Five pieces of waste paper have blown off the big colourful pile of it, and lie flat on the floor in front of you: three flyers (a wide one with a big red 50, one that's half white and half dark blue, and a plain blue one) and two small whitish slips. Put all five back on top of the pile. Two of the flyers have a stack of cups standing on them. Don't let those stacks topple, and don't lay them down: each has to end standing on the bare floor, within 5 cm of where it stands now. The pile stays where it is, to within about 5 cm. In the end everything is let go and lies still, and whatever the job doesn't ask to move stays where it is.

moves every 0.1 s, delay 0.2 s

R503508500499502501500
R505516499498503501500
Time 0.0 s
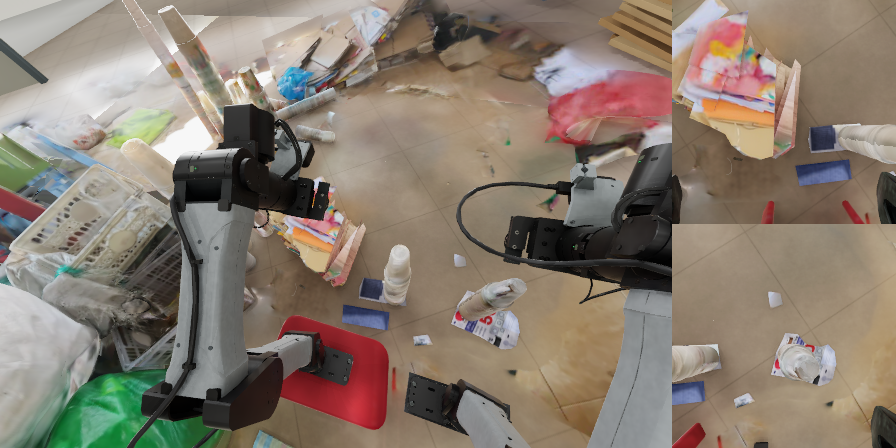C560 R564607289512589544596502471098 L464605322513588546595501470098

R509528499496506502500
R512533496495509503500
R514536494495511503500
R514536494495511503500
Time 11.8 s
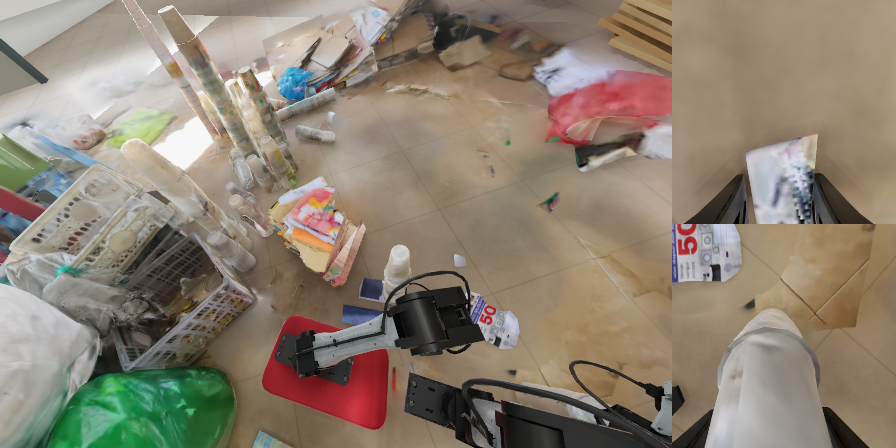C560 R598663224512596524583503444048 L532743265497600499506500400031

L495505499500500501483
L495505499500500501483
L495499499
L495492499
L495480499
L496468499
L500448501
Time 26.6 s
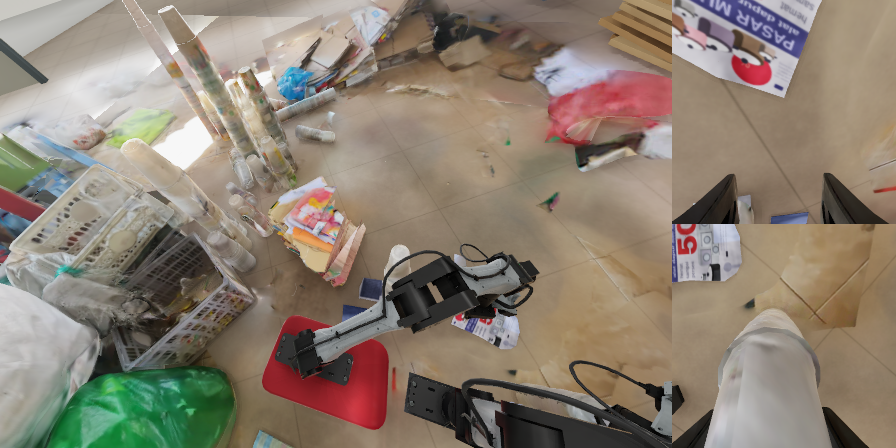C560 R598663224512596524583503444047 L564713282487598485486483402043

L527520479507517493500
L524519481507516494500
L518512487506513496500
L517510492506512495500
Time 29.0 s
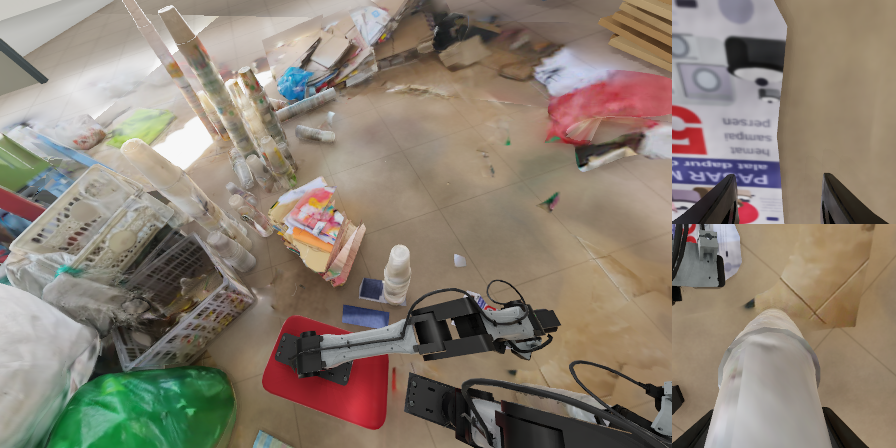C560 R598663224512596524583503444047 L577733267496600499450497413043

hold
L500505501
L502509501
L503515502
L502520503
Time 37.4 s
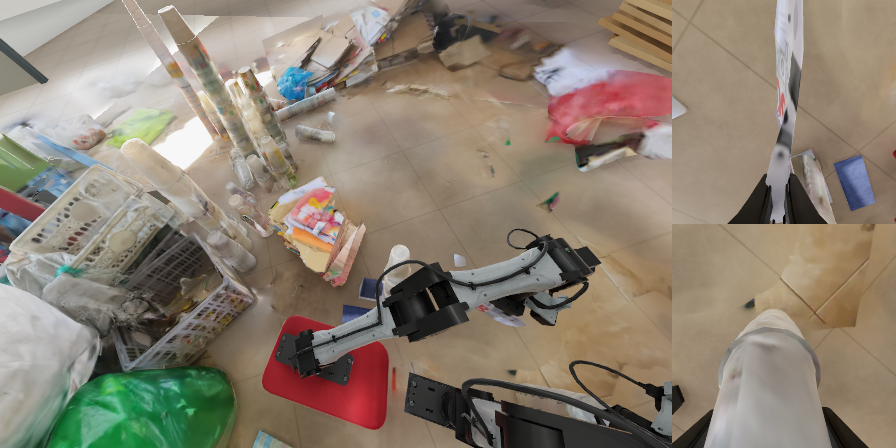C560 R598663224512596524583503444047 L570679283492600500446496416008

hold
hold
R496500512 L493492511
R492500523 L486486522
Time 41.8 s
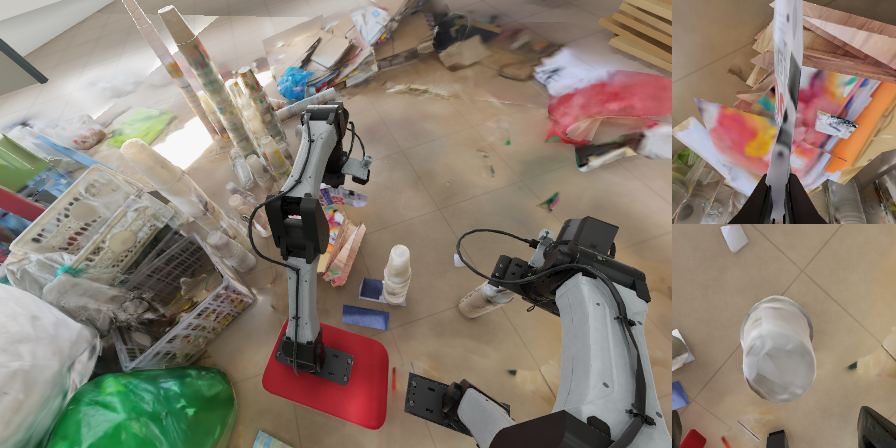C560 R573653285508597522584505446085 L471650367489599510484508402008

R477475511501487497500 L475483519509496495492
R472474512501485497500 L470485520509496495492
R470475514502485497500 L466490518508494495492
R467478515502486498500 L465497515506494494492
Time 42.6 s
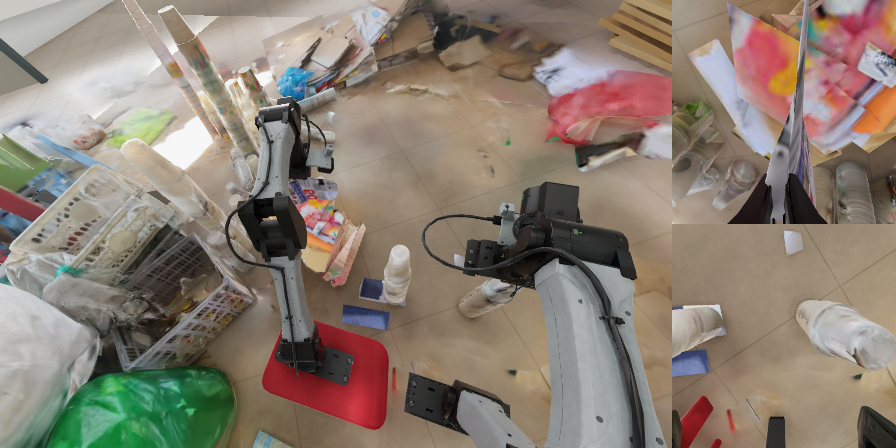C560 R556639292503597524595505470085 L449647375491598519499519402008

R465486514502490500505 L492513485497495494492
R464488515502490500505 L500510480498496495492
R465491514500491499500 L506499477500498496492
R464494514499491499500 L507491476503498497492
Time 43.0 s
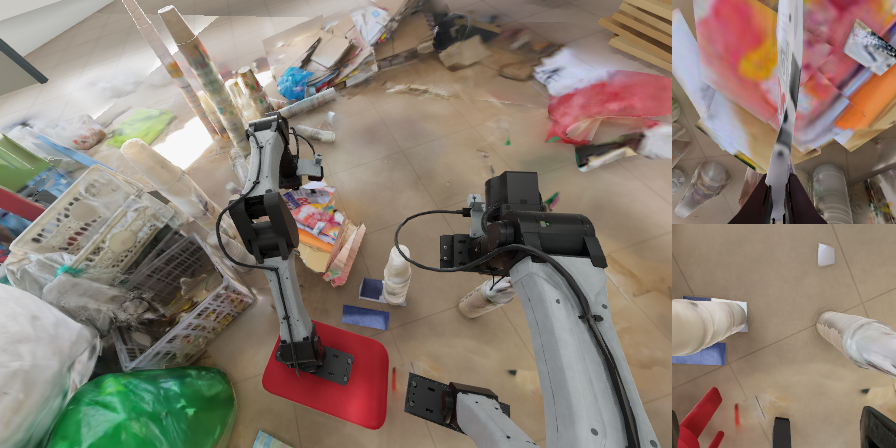C560 R542633296498596527599505488088 L440657370494599509507510401008

R463495515499490499500 L507493473503498497492
R467497513499491499500 L507496474502498497492
R473499511499493499500 L507503476502499497492
R476501510499494498500 L506509478502499497492
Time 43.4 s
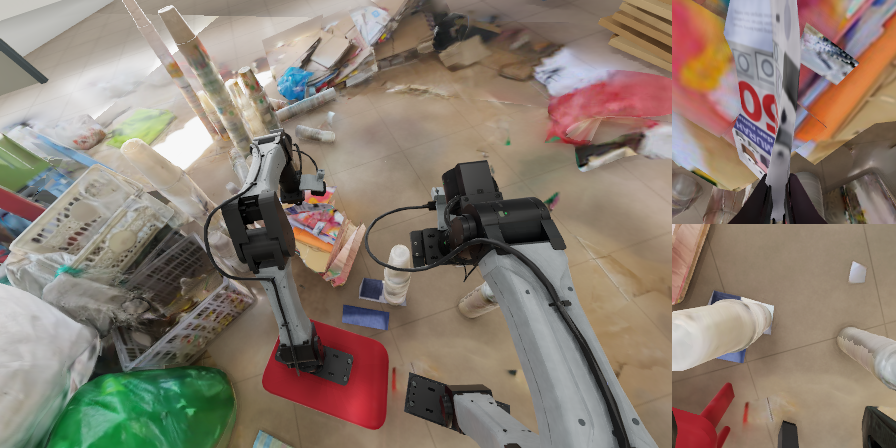C560 R529630299493596527600507503089 L441663360495600504508505400008

R479502510500494498500 L506510478501499497492
R481504509500494497500 L506513481501499497492
R484505510500494497500 L506514485502499497492
R485505511500494497500 L505514487502498497492
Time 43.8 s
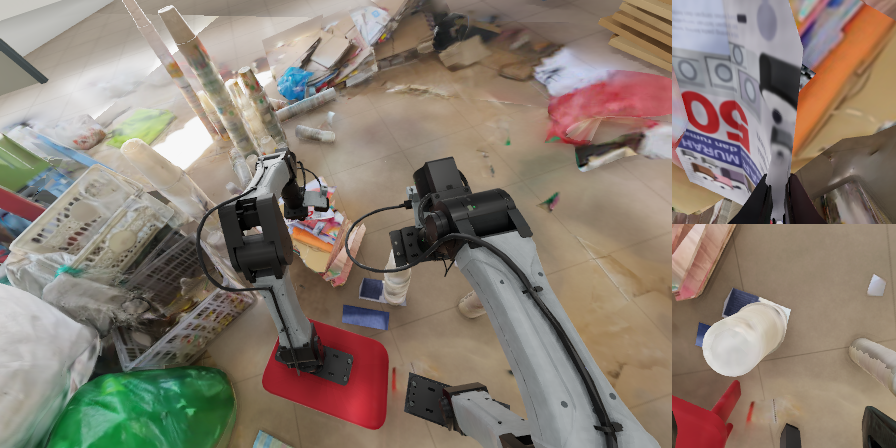C560 R520630301490596526599507512089 L442673351495600499508500400008

R490504510500496497500 L505504492502498497492
R492506509501496496500 L504501496503499497492
R492507509501495496500 L504501500504499497492
R493509508500495496500 L504502499503499497492
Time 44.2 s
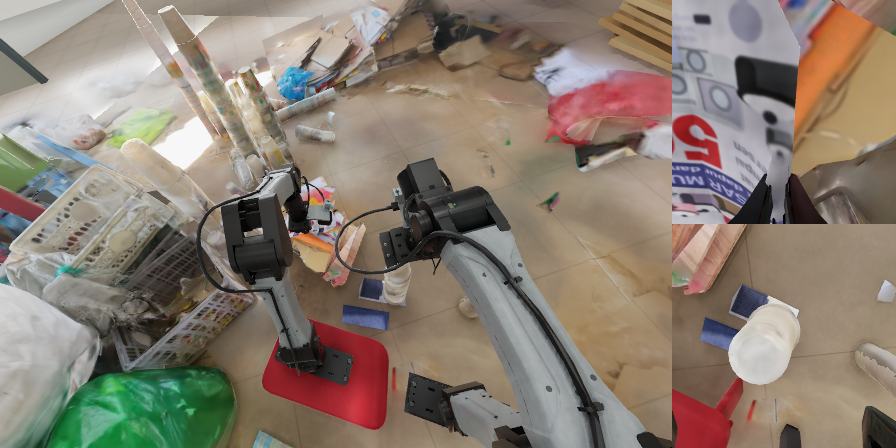C560 R515631302489596525598507518089 L443682345496600495509496400008

R495511507499495496500 L504501500503498498492
R496511507499495496500 L504501501503498498492
R496510505499495496500 L504501501503499498492
R496511505499496496500 L504500501502499498492
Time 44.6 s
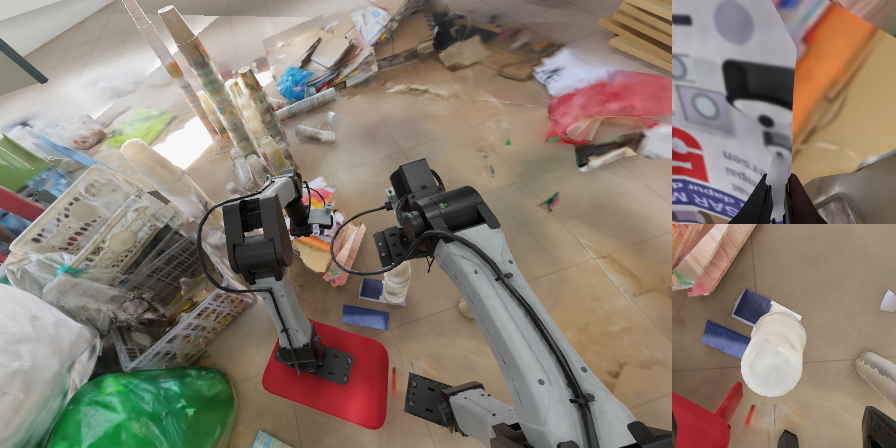C560 R513632303488596525597506522089 L443685343496600495509496400008

R498510504499497496500 L504501501502499498492
R499510503499498496500 L504502502502499498492
R500510502498498496500 L504503501501499497492
R501510502498499496500 L504501502501499497492
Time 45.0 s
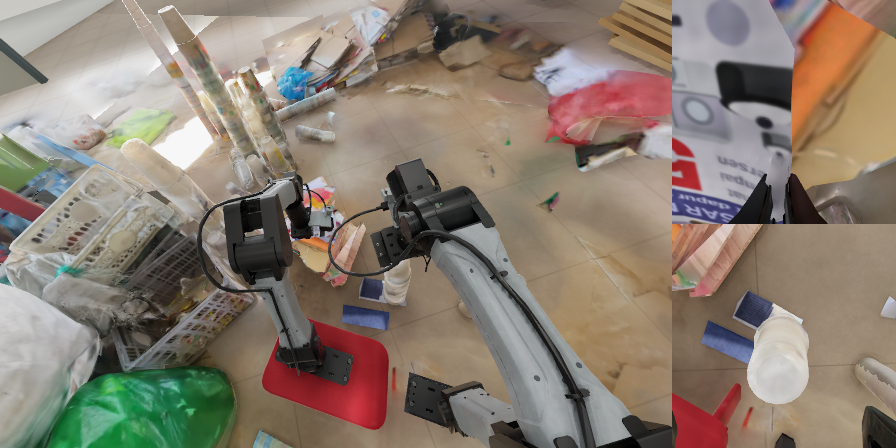C560 R512632304488596526597506525089 L443687343496600496509496400008

R501510502498499496500 L504500502501499498492
R501510502498499496500 L504500502501499498492
R501509502498499497500 L504500502501499498492
R501506501 L504500502501499498492
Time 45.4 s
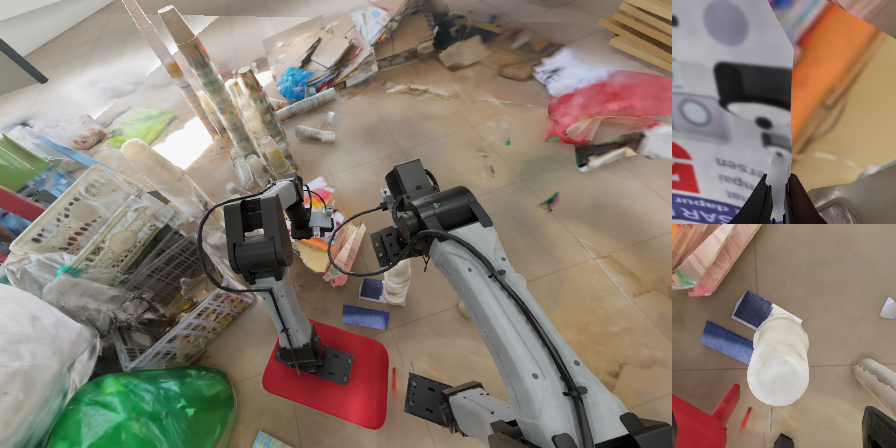C560 R512633304488596525597505525089 L443687343496600496509496400008

R501504500 L504500502501499497492
L504500501
L503500501
hold
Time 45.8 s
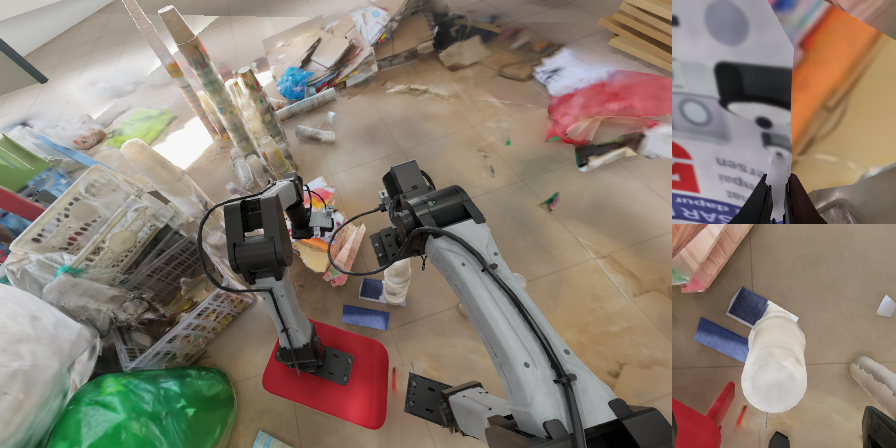C560 R512635304490597524597503526089 L443688343497600496509496400008

hold
hold
hold
hold
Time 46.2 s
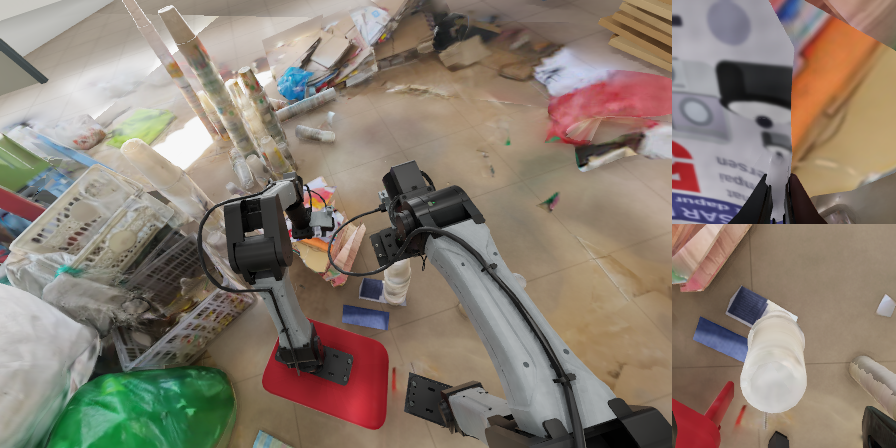C560 R512635304491597524597503526089 L444688343499600496509496401008

R499506500
R498512501
R497522500
R497527500
R499531498
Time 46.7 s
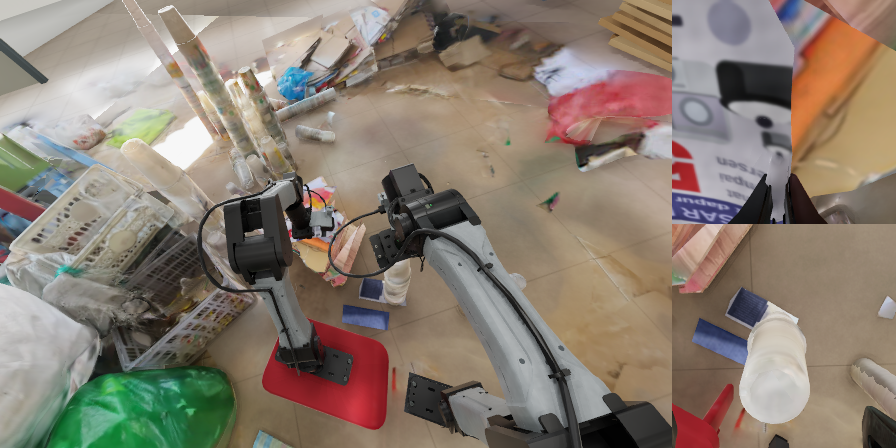C560 R511638305490596525596503526089 L444688343499600496510496401008

R501531498
R501528497
R501524497
R501518498 L499500500500500501522
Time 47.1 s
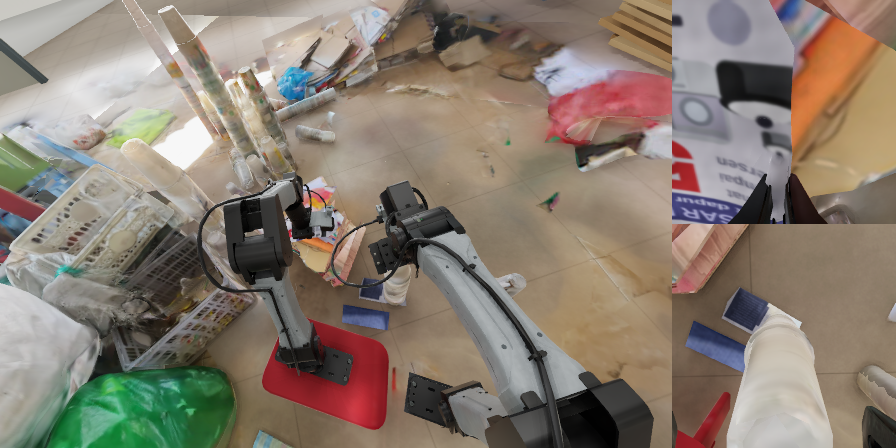C560 R511648305490596525596503527089 L444688343499600496510496401008

R501514499 L499499500500500501522
R501508499499500500482 L500499500500500501516
R501504499499500500482
R501501500500501500480 L500490500
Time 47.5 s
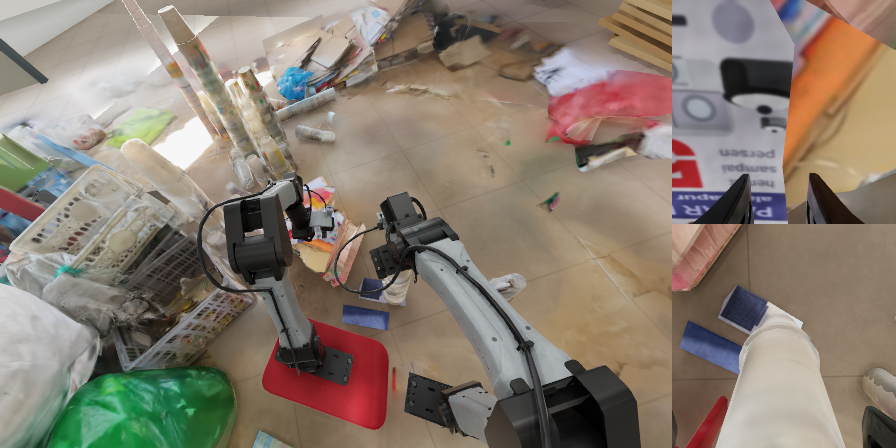C560 R511655305490596524596503527089 L444688343499600496510497401029

R500501500500501500489 L500481501
R501501500500501500488 L502467501502501501500
R500500500500501500492 L503453505506502501500
L503455509509502502500
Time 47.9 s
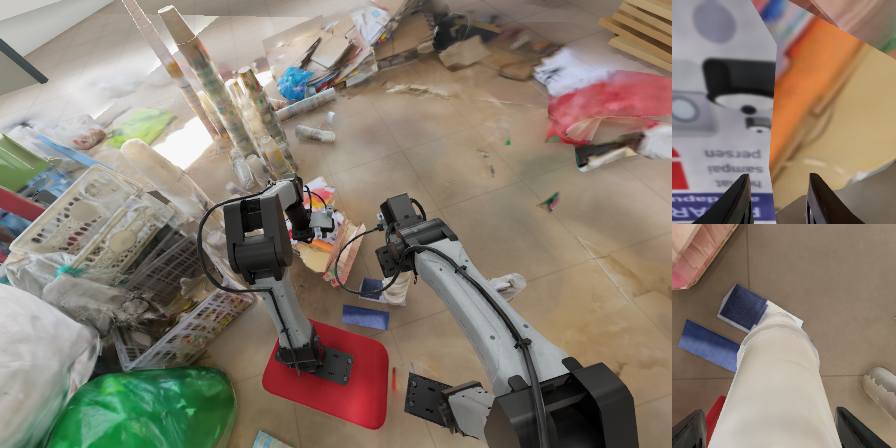C560 R511656305490597524596503527061 L444687341499600494510494401029

R500500500500500500494 L510457506511504502500
R500500500500500500495 L517463497510506502500
R500501500500500500490 L526474485507508502500
R500501500500500500491 L531484476505508502500
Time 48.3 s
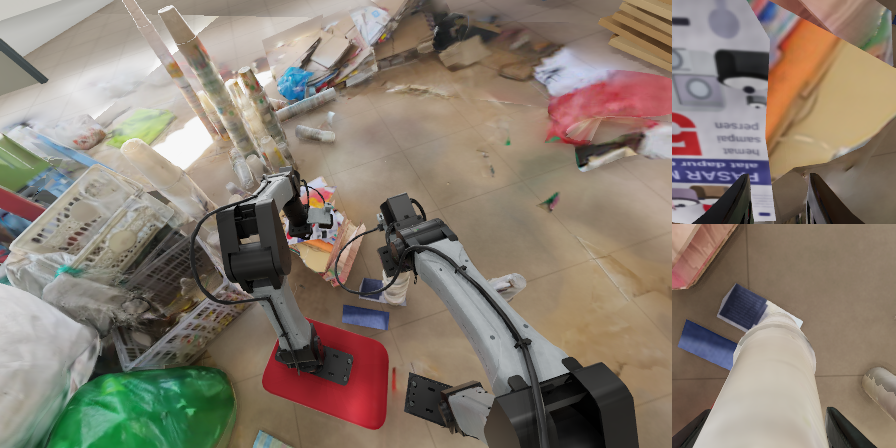C560 R511656305491597524596503527052 L445678340499600496509497400029

R500500500500500500479 L531493473504507501506
R500500500500500500479 L529497474504506501506
R500495500500500500480 L528499475503505501505
R500490500 L528501475503505501500
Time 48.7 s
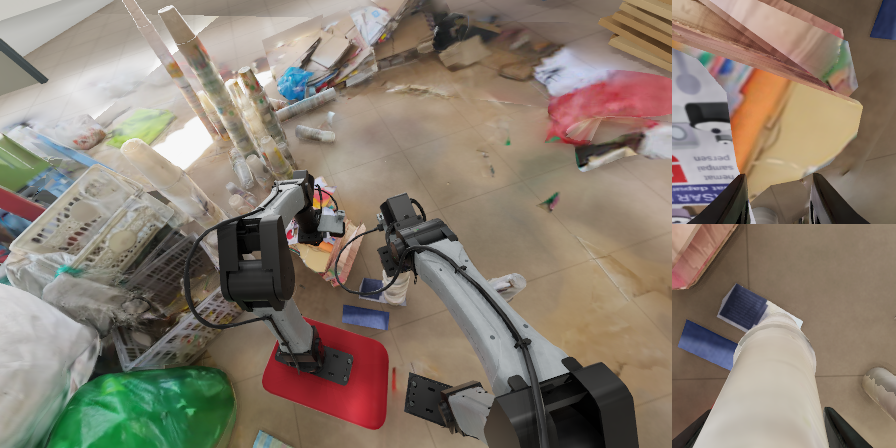C560 R511656305491597524596503527050 L455676332498600499500499400034

R502484499 L528504475503504501500
R503478499 L526505475503504501500
R509478496 L525507475503504501500
R514478495505500501490 L524509476503504501500
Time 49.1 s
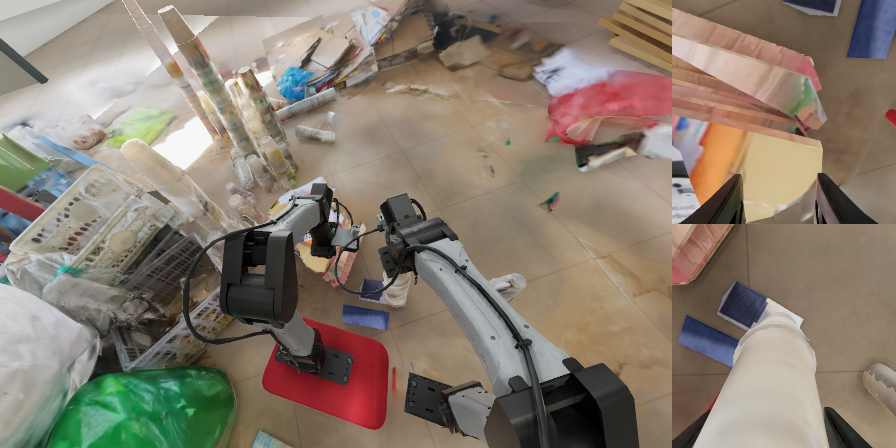C560 R511656303491597521596503527050 L464680323498600499493499400037

R522478489506500502490 L523512476503503501505
R528481482506500502490 L522514476502503500505
R530486476504499502490 L519516476
R529489475503497501490 L518518477501502500500
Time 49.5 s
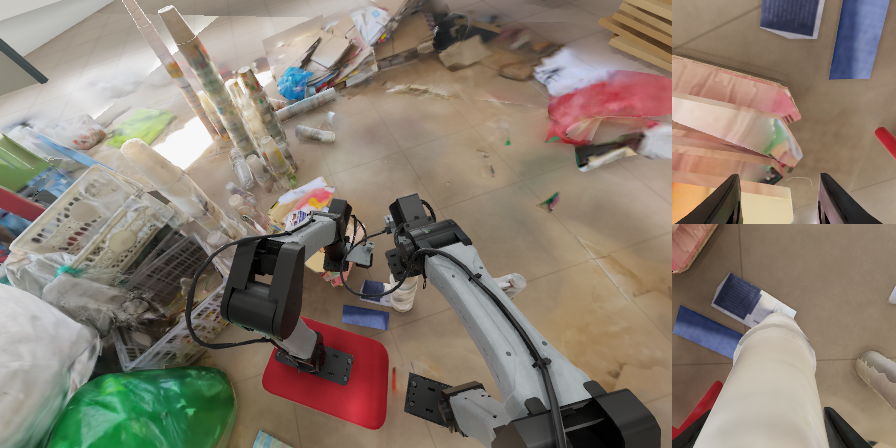C560 R517653300493597521597502525050 L472686314497600500487499401040

R527490476503496502490 L516521478
R525490477503496502490 L514524478500502501500
R521490480504496503490 L511529476
R518490482504495503490 L509532475497501502500
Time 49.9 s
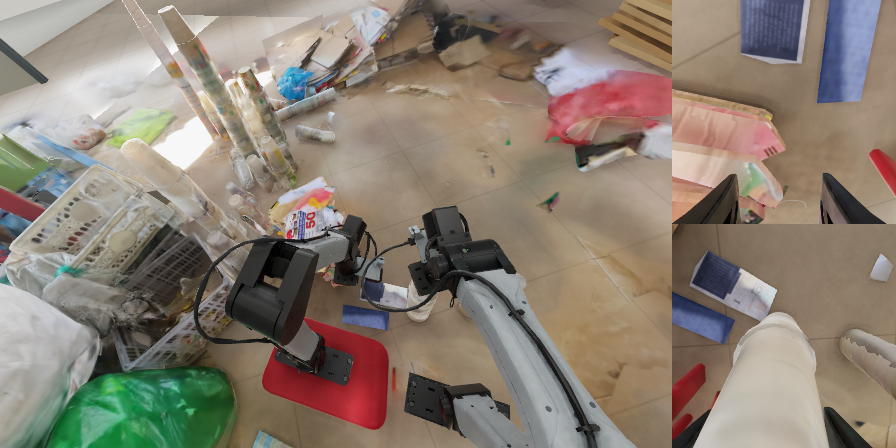C560 R528652291494598521597501523050 L478693307498600501484501401041

R514491485504495503490 L506532476497500502500
R511492487503495502490 L505533477497500502500
R508492489503496502490 L505533478
R507492490503496502490 L505533479
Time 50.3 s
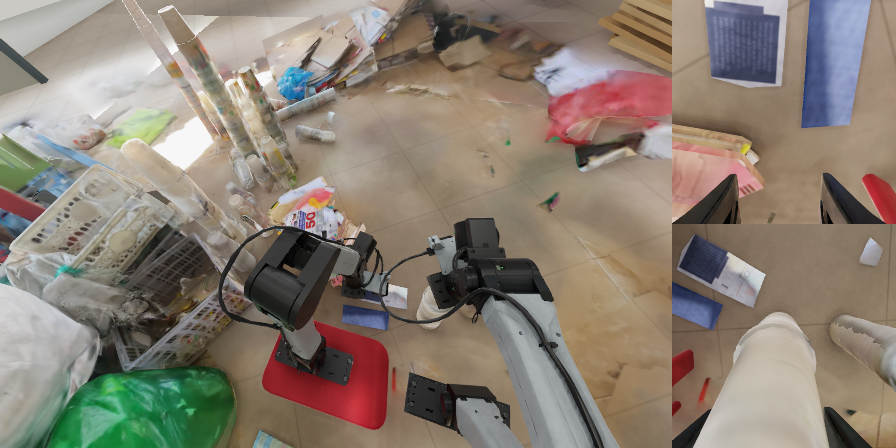C560 R535652285493597522597501523050 L482704300497600500482499402041

R506492492504497503490 L503530481498500501500
R505492494504497503490 L502528483
R504492493504497503490 L502525485
R503492493503497502490 L502523487
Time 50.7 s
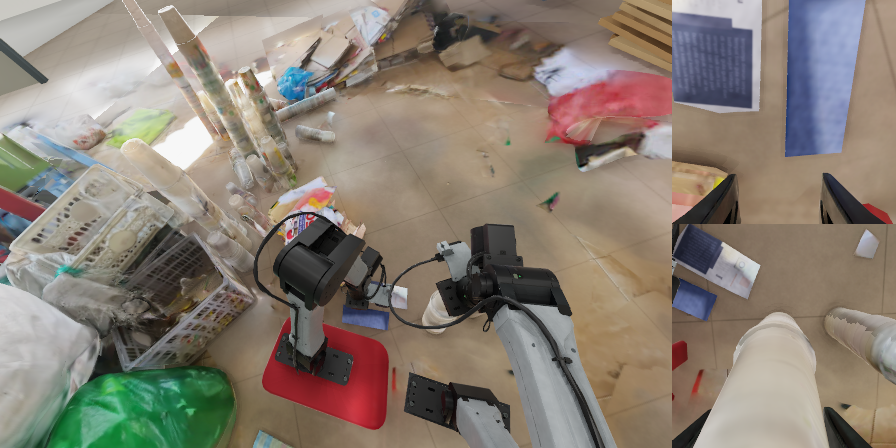C560 R539651282493597521597501524050 L483716295496600499482498402041

R503493493503497502490 L501519489
R502493495504498502490 L501516491
R502493496504498502490 L502512493
R500492497504498502490 L502509494
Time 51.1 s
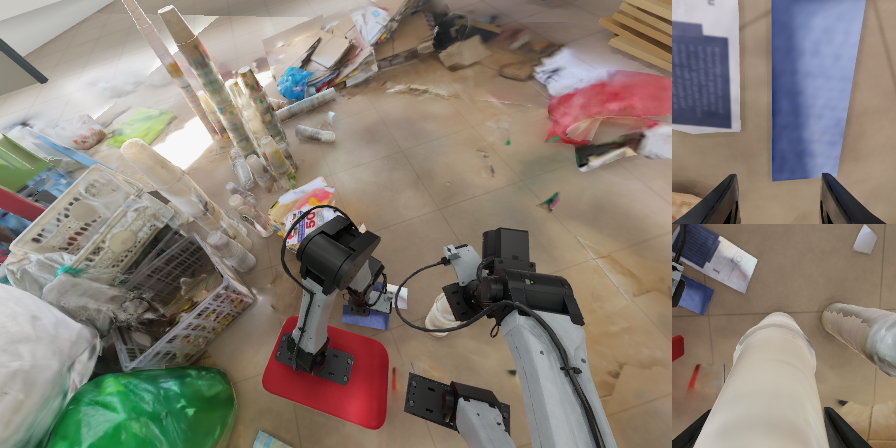C560 R542651279493597521597502525050 L483724292496600498483498402041

R498492498503498503490 L502507495
R497493499503498503490 L503507496500502500500
R497493500503498503490 L502507496
R497493501504499502490 L502508496
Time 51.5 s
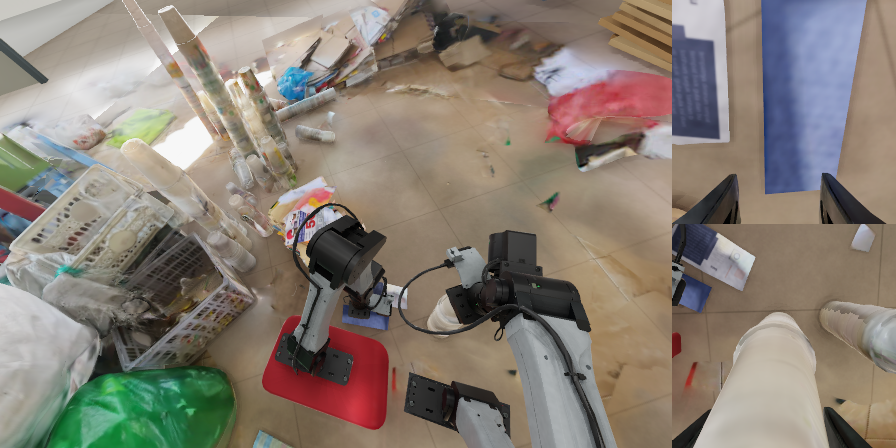C560 R543651278493597521597502526050 L483727290496600498483497402041

R497493501504499502490 L503506498
R497493500503499502490 L503503498
R498495500 L504501500
R499497501 L504500501
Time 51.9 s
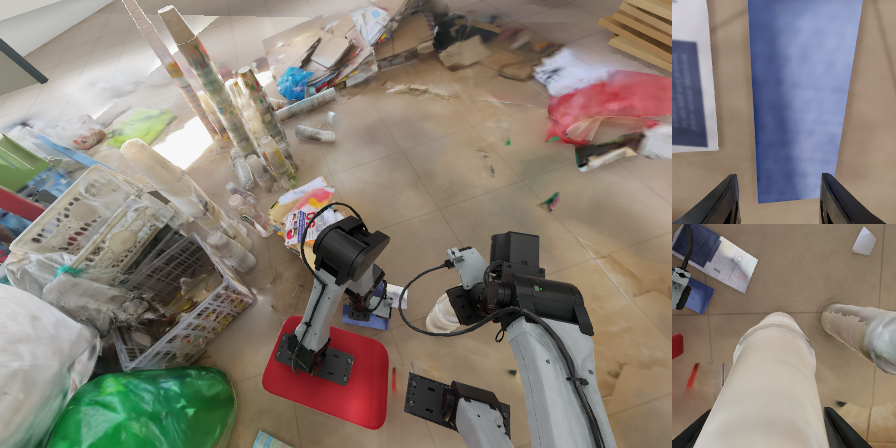C560 R542650278492597523596502526050 L482730289495600497482497402041

R500497502 L504500501
R501497502 L504500501
R501497502 L504500501
R501497502 L503500501
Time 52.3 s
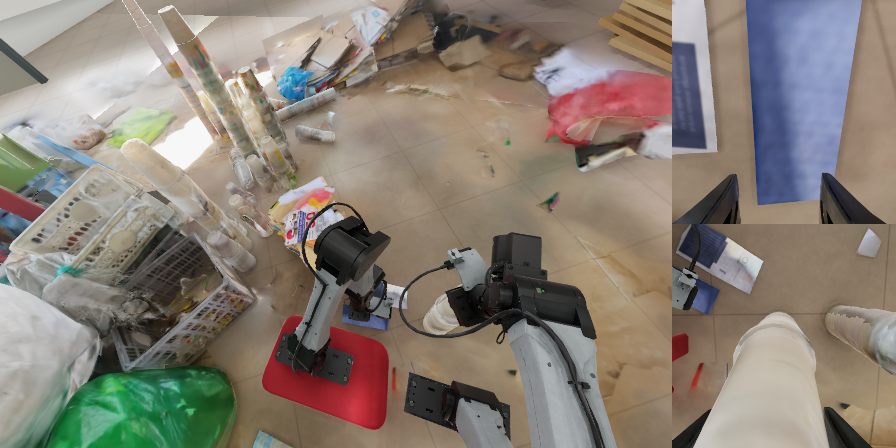C560 R542650278490597523596504527050 L483730289495600498482497402041

R501498502 L502500502
R501498502 L502500502
R501498502 L501500502
R501498502
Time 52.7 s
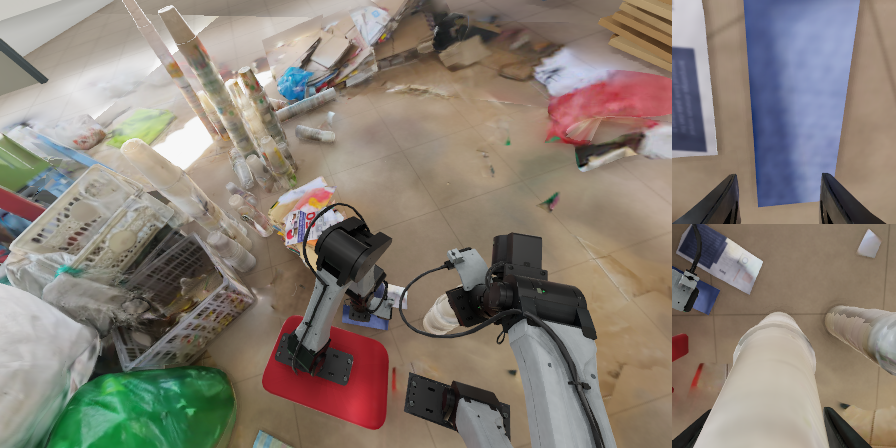C560 R542650278490597523596504527050 L483730289495600498481497402041

R501498502
R501498502
hold
hold
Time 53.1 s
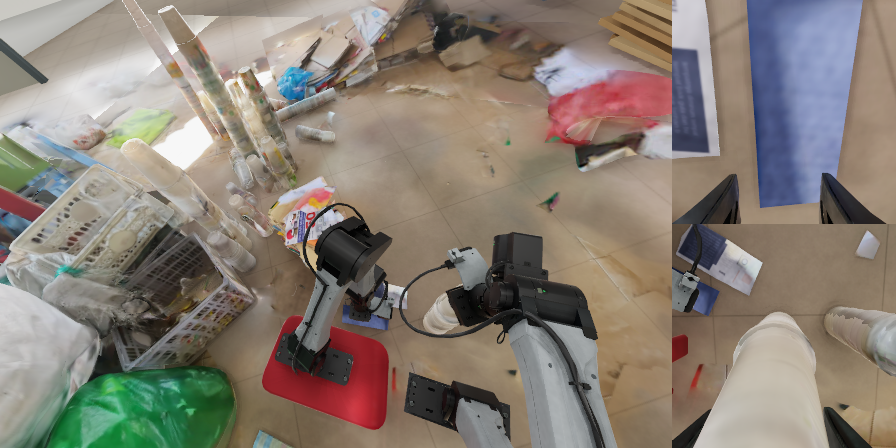C560 R542650278490597524596503527049 L483730289495600498481497402041

hold
hold
L501505502
L502510503501500499500
L503519505
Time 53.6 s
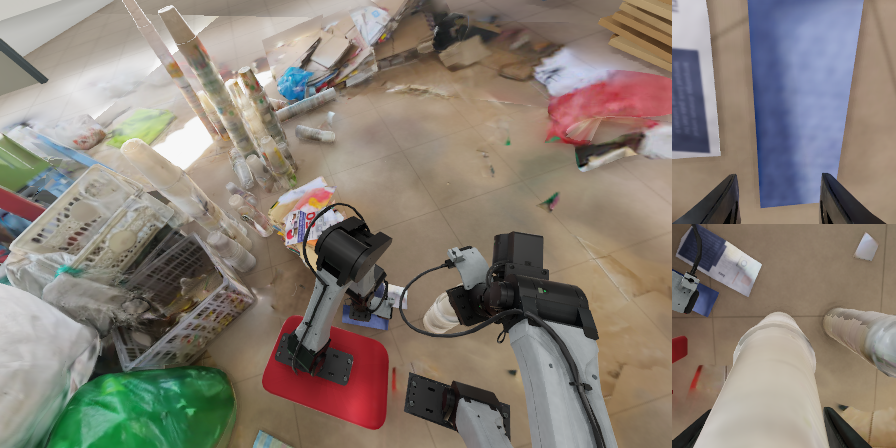C560 R542649278490597524596503527049 L483730289495600498481497402041

L503525504
L502524502
L500520501
L499515499
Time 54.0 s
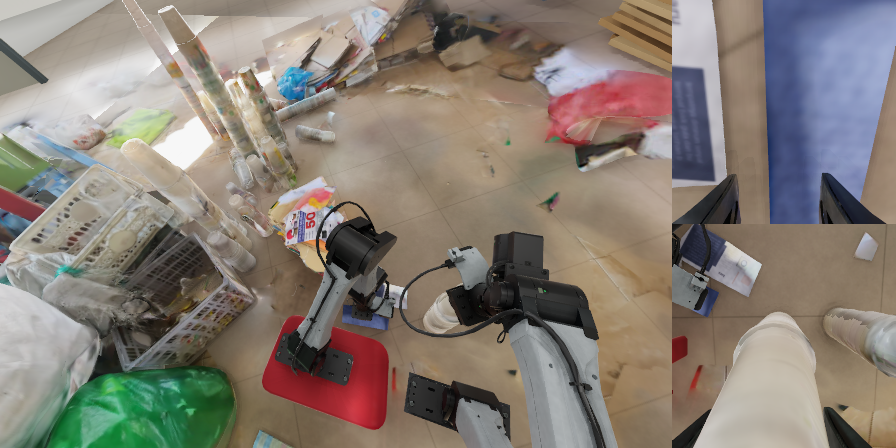C560 R542649278490597524596503527049 L485736291497600500481499402041

L499513499
L499512498
L499511499
L499510499
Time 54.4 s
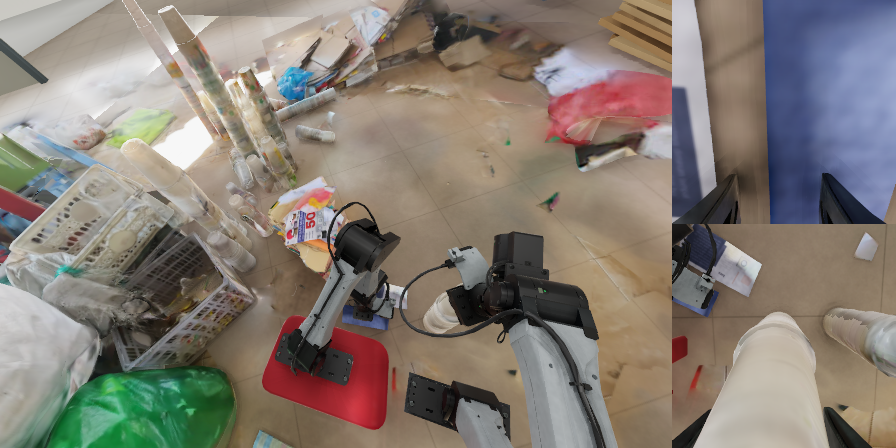C560 R542649278490597524596503527049 L485742291496600499481499402041

L499510499
L498509499499500500460
L498509499499500500460
L501507503501500499480
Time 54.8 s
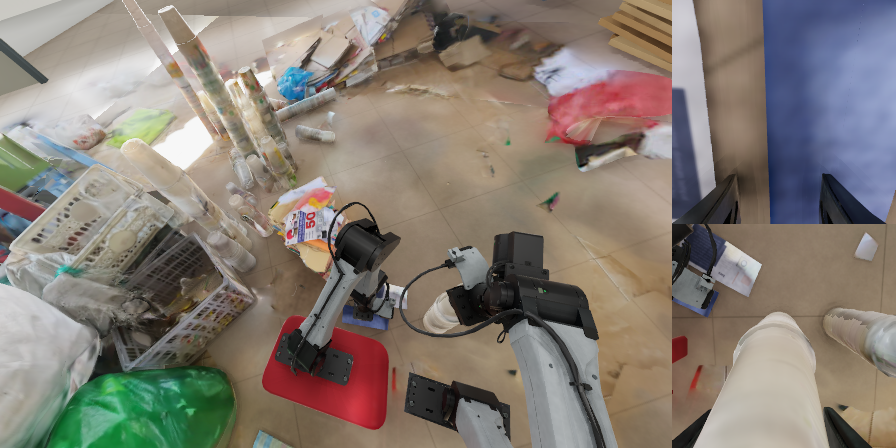C560 R542649278490597524596503527049 L485743291497600499481499402041

L498507497499501500492
L498506497498500500492
L498506497498500500492
L499501497
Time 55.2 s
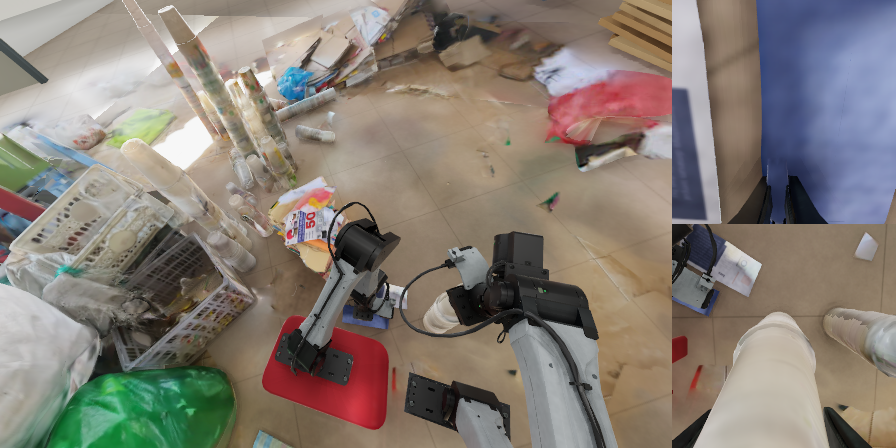C560 R542649278490597524596503527049 L485743292497600500481499402008

L499496497
L499486498
L500477499
L501464501
L503455503
L503452503
L503452502
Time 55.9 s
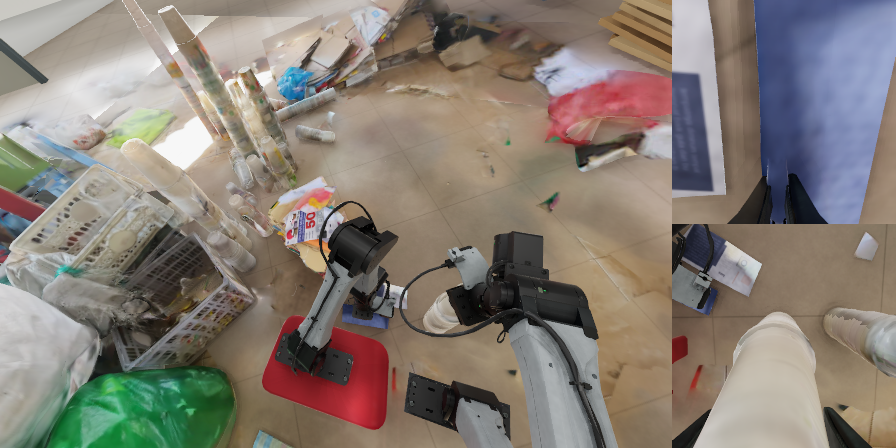C560 R542649278490597524596503527049 L485738291496600498481497402008

L501454501500497498492
L501456501500495498492
L500460500498490499492
L499462499497486499492
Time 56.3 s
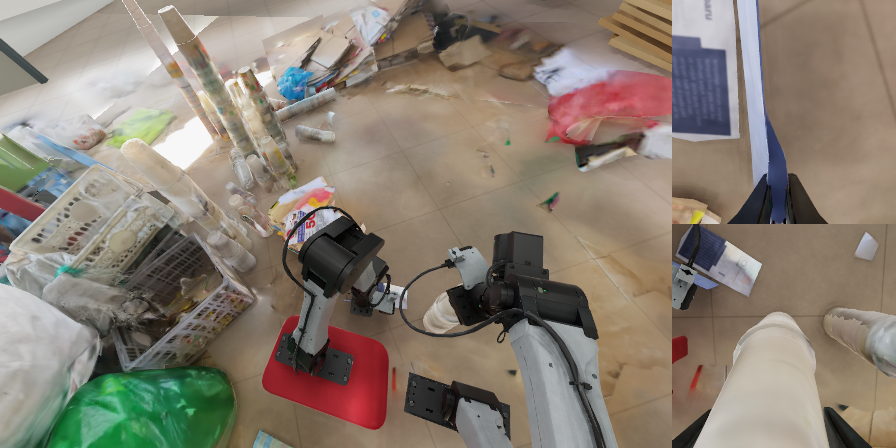C560 R542649278490597524596503527049 L485721291495600497481496402008

L501462502497483499492
L505459509499482498492
L506457512500482497492
L505456512501483497492
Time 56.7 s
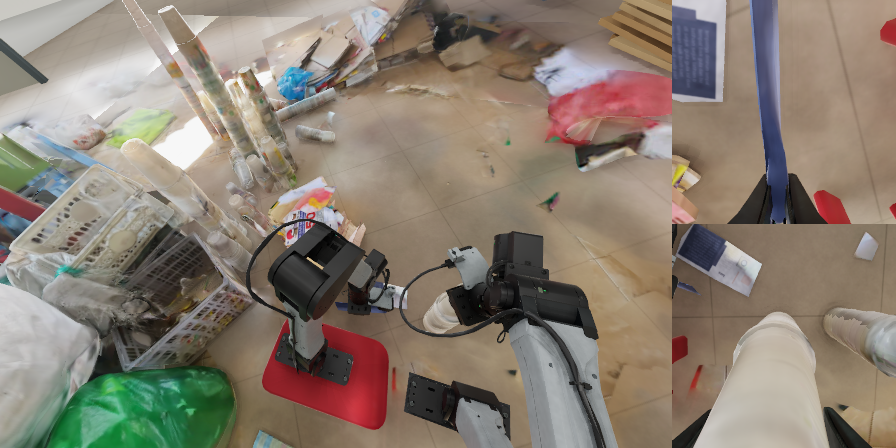C560 R542649278490597524596503527049 L483709289492599490493489401008

L504454513501484498492
L504453514501484498492
L502450518502484497492
L500448520502484497492
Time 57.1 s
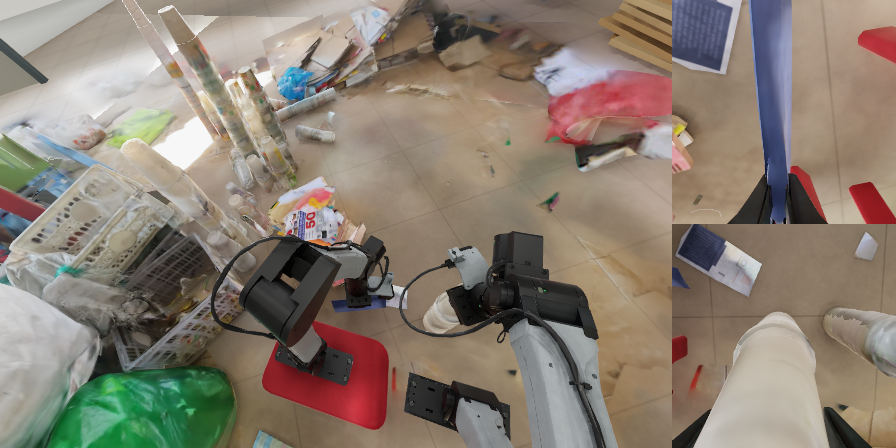C560 R542649278490597524596503527049 L482697290491599485508486401008

L498448525503485497492
L496449528504486498492
L493456529504489498492
L491463528505492498492
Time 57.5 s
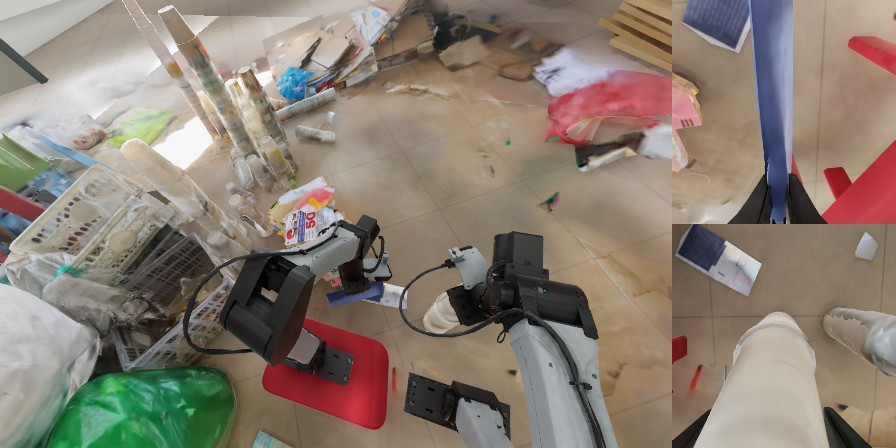C560 R542650278490597524596503527049 L481680295493598482525484405008

L491473523505495498492
L492479517504497499492
L494486510503499499492
L496491506
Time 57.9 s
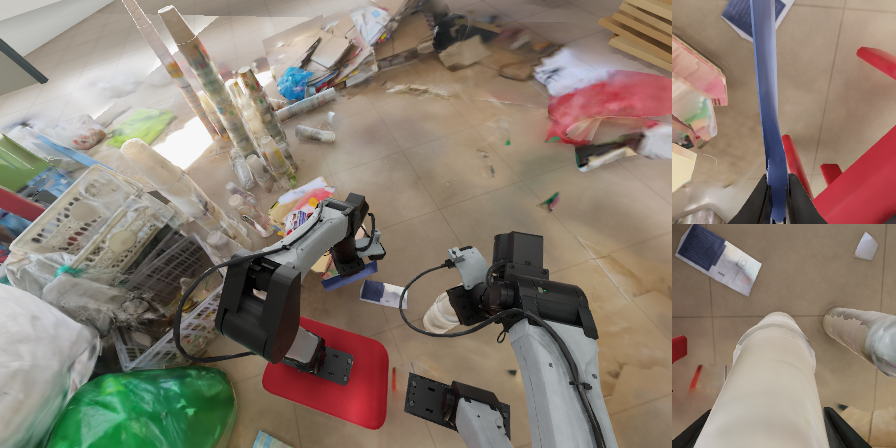C560 R542650278490597524596503527049 L479670303496599484535486407008

L497493503
L498493503
L498493502
L498493503
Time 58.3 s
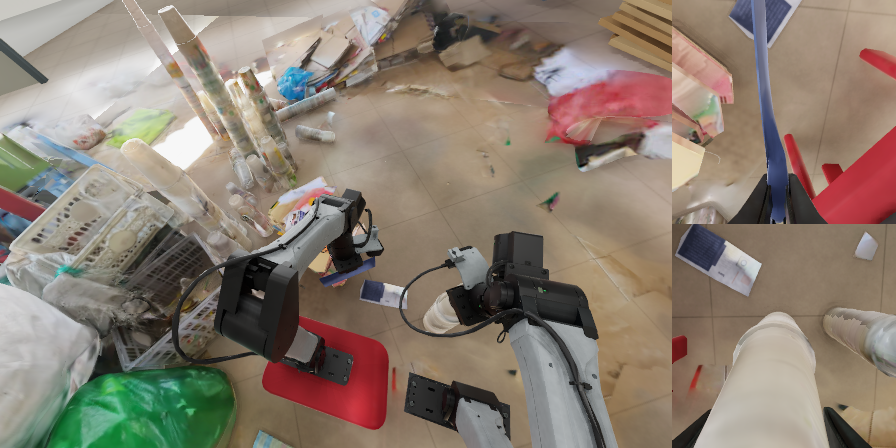C560 R542650278490597524596503527049 L478668305496599485536487408008

L498494503
L499495502
L499496501
L499498501
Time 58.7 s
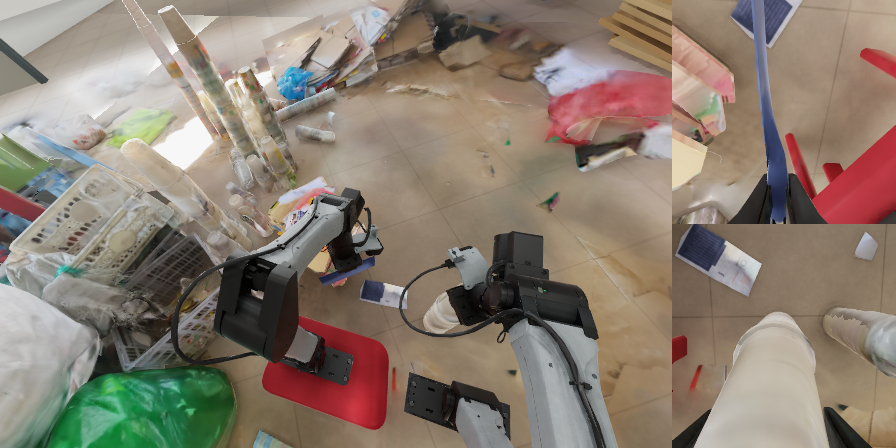C560 R542650278490597524596503527049 L478668305497599485536487408008

hold
hold
hold
hold
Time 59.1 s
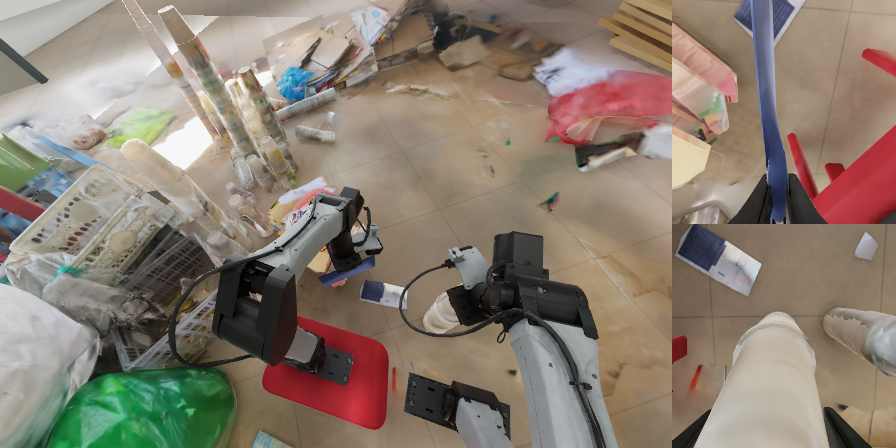C560 R542649278490597524596503527049 L478667305497599486535488407008

hold
hold
hold
hold
